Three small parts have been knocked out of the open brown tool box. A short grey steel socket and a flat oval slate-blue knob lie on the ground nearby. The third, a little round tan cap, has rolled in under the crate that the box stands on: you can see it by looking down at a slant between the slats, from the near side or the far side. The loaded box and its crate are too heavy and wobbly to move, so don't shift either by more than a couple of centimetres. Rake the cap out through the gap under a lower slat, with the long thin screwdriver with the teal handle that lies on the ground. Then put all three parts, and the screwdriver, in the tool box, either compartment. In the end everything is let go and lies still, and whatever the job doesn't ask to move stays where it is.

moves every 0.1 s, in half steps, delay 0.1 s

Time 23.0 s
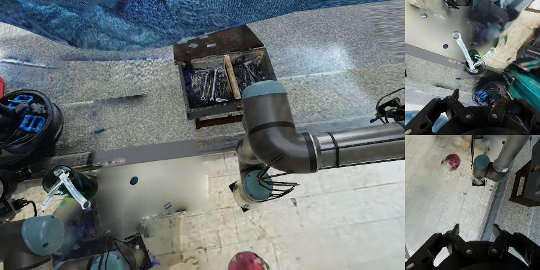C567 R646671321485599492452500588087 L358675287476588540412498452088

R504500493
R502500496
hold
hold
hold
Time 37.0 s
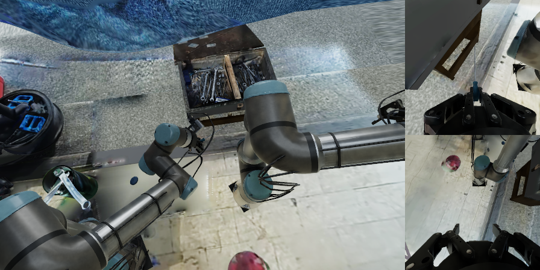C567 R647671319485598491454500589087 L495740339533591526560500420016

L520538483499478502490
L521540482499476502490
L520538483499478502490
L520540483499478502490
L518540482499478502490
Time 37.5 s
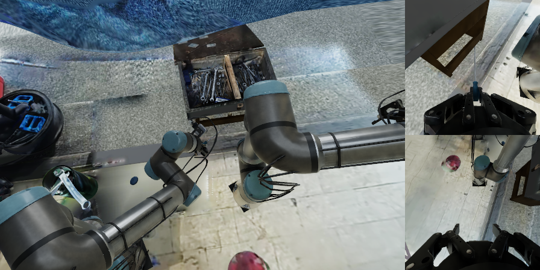C567 R647671319485598491454500589087 L498745337530591529569500428016

L518538482500478500490
L518540482500478500490
L519540481500476500490
L518538482497478501490
L518538482497478501490
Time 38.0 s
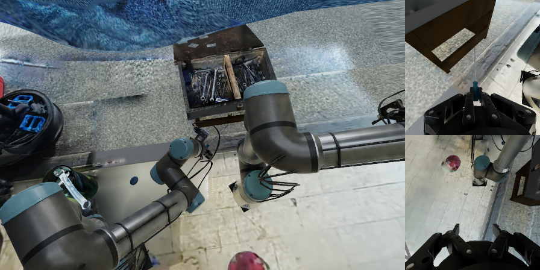C567 R647671319485598491454500589087 L501751334526591532577500436016

L518540482497478501490
L518538482499478502490
L518540482499478502490
L520540483499478502490
L517538484499478502490
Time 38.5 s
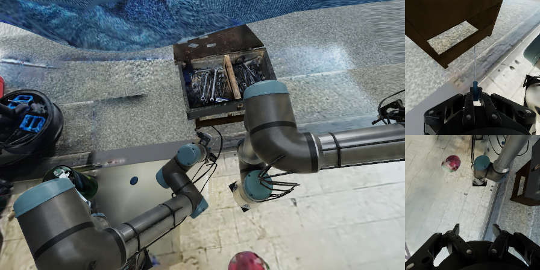C567 R647671319485598491454500589087 L504756332522591534584500445016

L515540488499478502490
L512544490499476502490
L509542496499478502490
L511534506500480500490
L514524516500484500490
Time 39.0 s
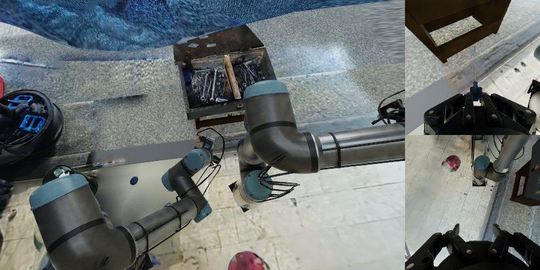C567 R647671319485598491454500589087 L506762331518592536590500455016

L518516525500488500490
L523510530500490500490
L523508533500490500490
L523508534500490500490
L523508537500490500490
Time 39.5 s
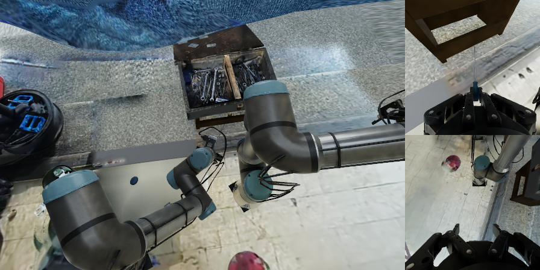C567 R647671319485598491454500589087 L509765334515592537592500461016

L523508537500490500490
L523508537499490502490
L522508536499490502490
L522508536500490500490
L521508538500490500490
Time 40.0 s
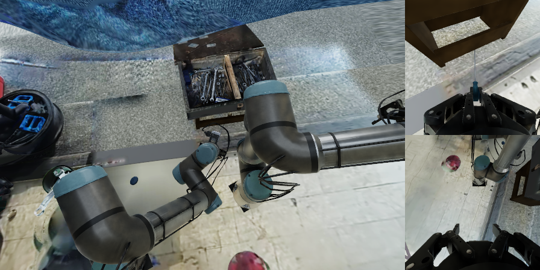C567 R647671319485598491454500589087 L512765340513592537594500466016

L522506539500490500490
L523504537500490500490
L523504537502490501490
L523504537502490501490
L523506537502490501490
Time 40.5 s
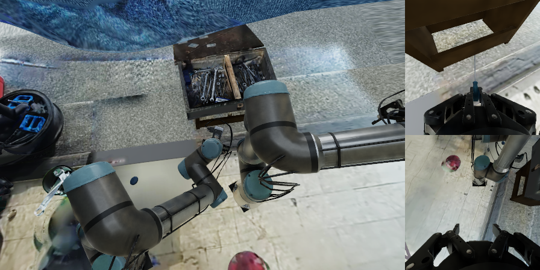C567 R647671319485598491454500589087 L516766346512592538596500471016

L522506536503490499490
L522506536503490499490
L522506539503490499490
L518504530502498501490
L516504522500504500490
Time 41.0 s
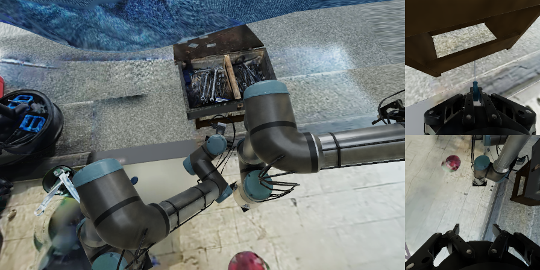C567 R647671319485598491454500589087 L519767351510591540597500476016

L511502513501512503490
L510502507500518504490
L509502505501522507490
L508500502503524508490
L506500501503526508490
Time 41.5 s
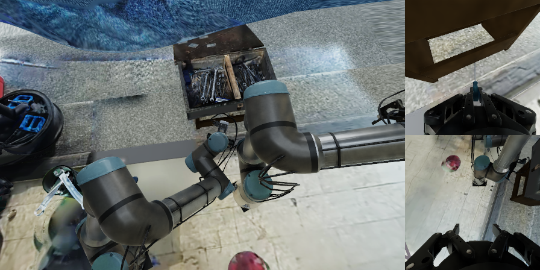C567 R647671319485598491454500589087 L521767353511591540595502470016

L506500501503526508490
L506500501501526507490
L506500501502526505490
L507500499503526508490
L507500499503526508490
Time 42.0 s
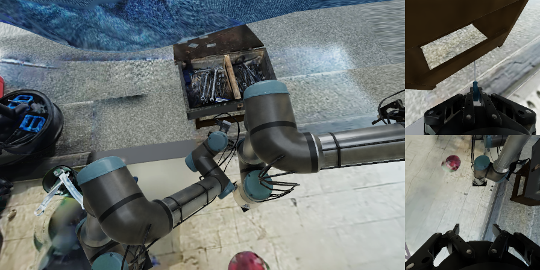C567 R647671319485598491454500589087 L522767354513591539590506457016

L507500499503526508490
L506500501503526508490
L506500501503526506490
L506500501503526506490
L504500500503528506490
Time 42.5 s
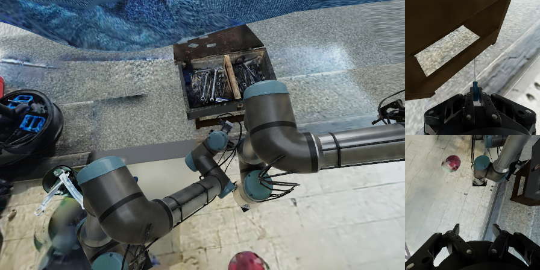C567 R647671319485598491454500589087 L523766354515591539583510445016

L504502500505528507490
L505502498505528507490
L504504497505526507490
L504504497503526506490
L504504497501526503490
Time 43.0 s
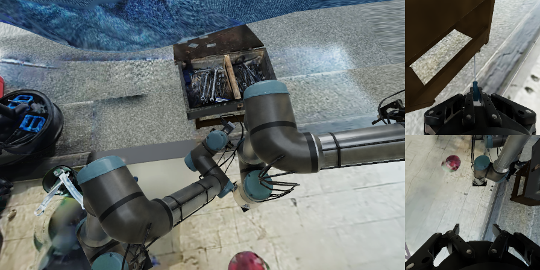C567 R647671319485598491454500589087 L524766354517591539574514434016

L505504496498524499490
L505504494495522497490
L512502486490514493490
L518500478487508491490
L524498472484502487490
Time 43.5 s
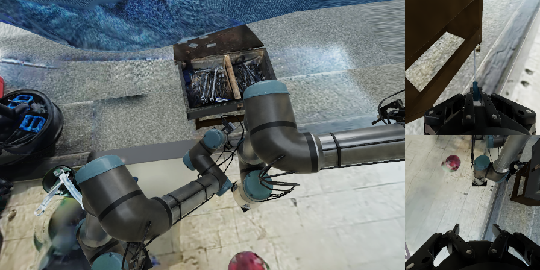C567 R647671319485598491454500589087 L525766353522591535566513426016

L526496468481500485490
L520496474486498488490
L509484478489498492490
L500472482494498495490
L484446478
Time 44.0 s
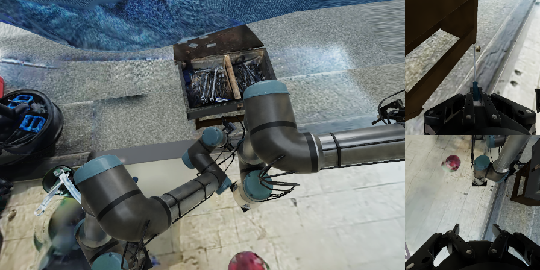C567 R647671319485598491454500589087 L528766349528592528566503425016

L474424473
L475434475
L481450481
L486472488
L493486492
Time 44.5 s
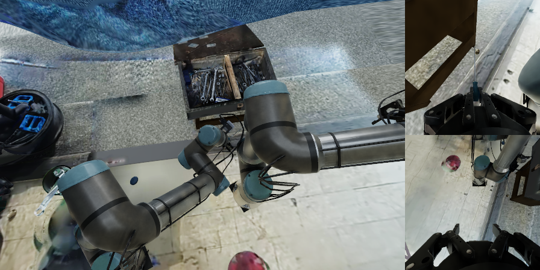C567 R647671319485598491454500589087 L526757347529592527566501425016

L496494495
L497498496
hold
hold
hold
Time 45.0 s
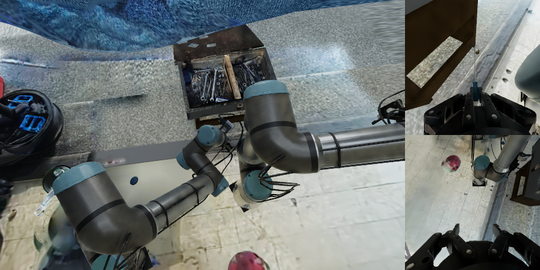C567 R647671319485598491454500589087 L525755346529592527567501425016

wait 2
L492470489502514496490
L482436479504526493490
L470396466506540489490
L461366459507550486490
L453344460508546484490
L449330464508540484490
L459366474507528488490
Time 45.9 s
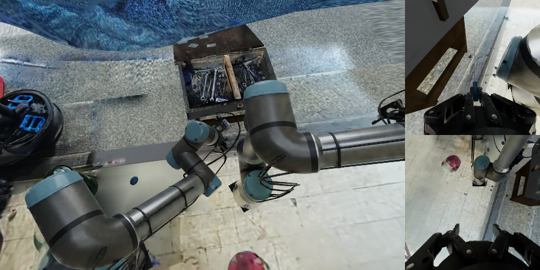C567 R647671319485598491454500589087 L521740341539589523551500414016

L457360482506518489490
L456356488506508489490
L453338491506504489490
L451322494507500488490
L462360496505500491490
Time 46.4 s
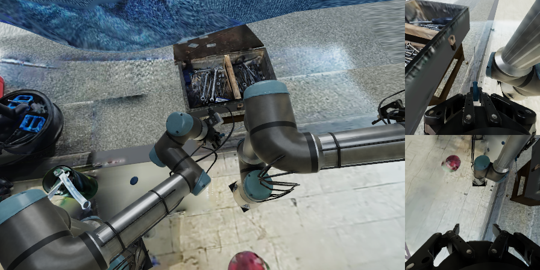C567 R647671319485598491454500589087 L515718338546586522543500410016

L458356503505496491490
L457352509505494491490
L455356542503478495490
L455362573502464496490
L457376604500450500490
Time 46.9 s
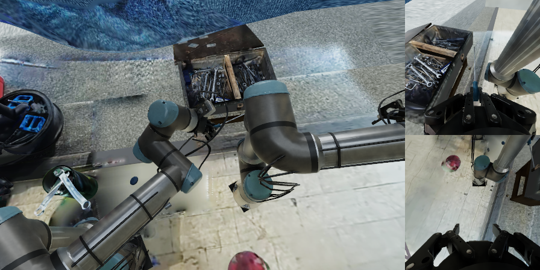C567 R647671319485598491454500589087 L509696339549583525546500411016

L457388624499442502490
L461400633499438502490
L461408638498438504490
L468426617499448502490
L474444592499458502490
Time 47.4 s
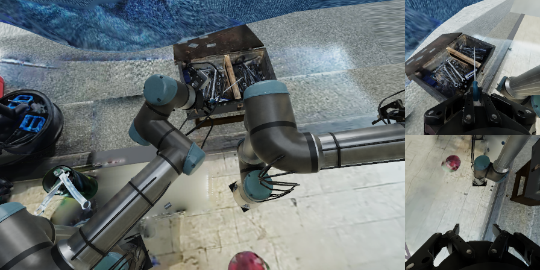C567 R647671319485598491454500589087 L503680357540584538569500428016

L481462567499470502490
L485480551499476502490
L487496543497480501490
L488512536497484501490
L490524531497486501490
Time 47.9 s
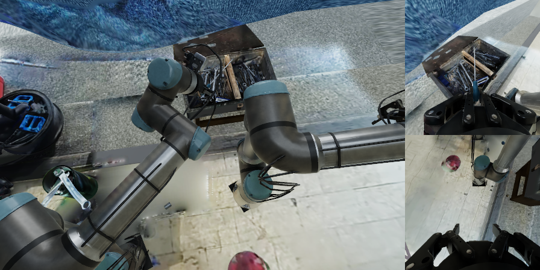C567 R647671319485598491454500589087 L500674367532584543580500440016

L491532525496490503490
L492538523498492504490
L492540519499492502490
L492544519499494502490
L493546517497494501490
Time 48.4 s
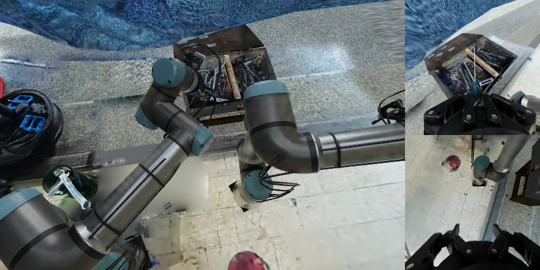C567 R647671319485598491454500589087 L499679371529585543583500445016

L493546517497494501490
L493546517496494503490
L493546517496492503490
L492548516496492503490
L492548516497492501490
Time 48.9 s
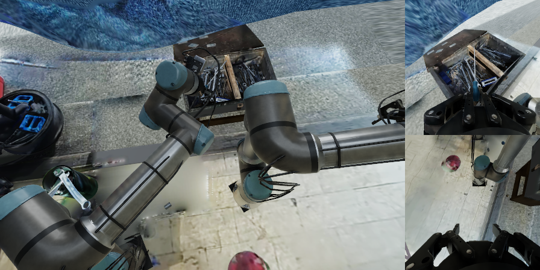C567 R647671319485598491454500589087 L498686373527586543585500447016

L492548516497494501490
L493546517499494502490
L493546517499494502490
L493546517498494504490
L493546517496494503490
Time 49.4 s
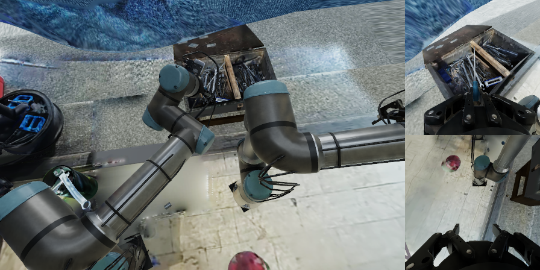C567 R647671319485598491454500589087 L498693375525587543587500450016

L493548517496494503490
L496548516497494501490
L497548514
L499548515499496502490
L501548514499496502490
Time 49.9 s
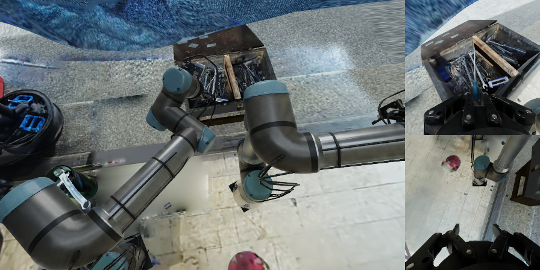C567 R647671319485598491454500589087 L497699378523588542588500453016

L501536512499496502517
L500524509499498502517
L500514504500498500517
L499508502500498500517
L499504502500498500513
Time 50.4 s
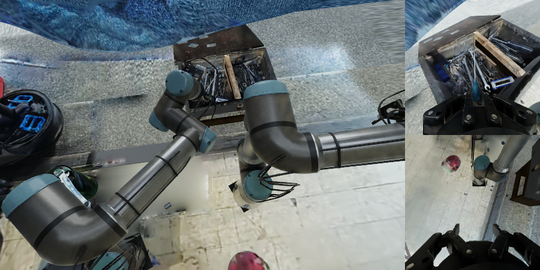C567 R647671319485598491454500589087 L498704379522588542589500454026

L499504502
hold
hold
hold
hold
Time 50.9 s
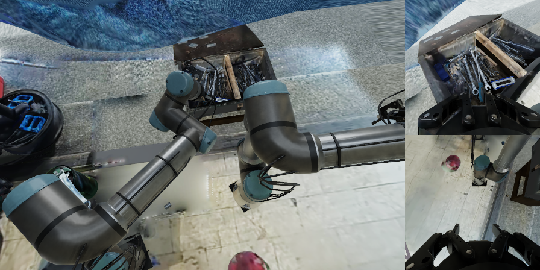C567 R647671319485598491454500589087 L497705379522588543589500455033

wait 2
L495472493
L491444486
L471418473500502500540
L454396462500502500540
L443404459500502500540
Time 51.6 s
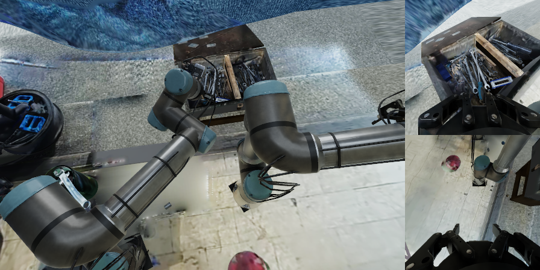C567 R647671319485598491454500589087 L496700378521588542589500454033

L436414458500500500540
L451438468500500500540
L466460478500500500529
L480480487500500500516
L488490493500500500516
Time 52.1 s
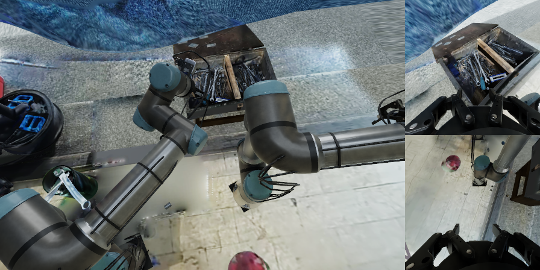C567 R647671319485598491454500589087 L489689373522588542589500454077

L493494496500500500507
L495496497
hold
hold
hold
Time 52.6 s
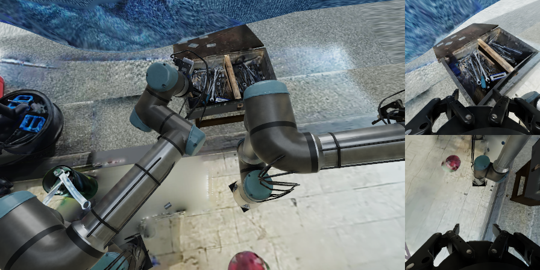C567 R647671319485598491454500589087 L488688372521588542589500454088

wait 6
L477496501500498500500
L410482500500490500500
L310464488497478501500
L197442462495464502500
L231448462495468502500
L297462465496474503500
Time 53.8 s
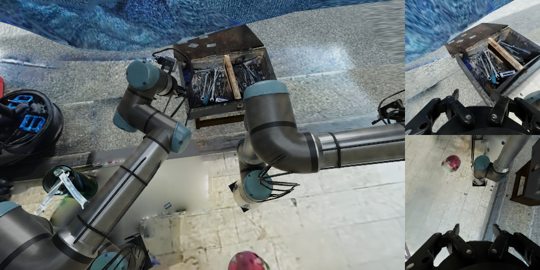C567 R647671319485598491454500589087 L469684371518588543592500461088

L245456431495468502500
L304468442496474503500
L211456388495462502500
L270466404495468502500
L204460342493456501500
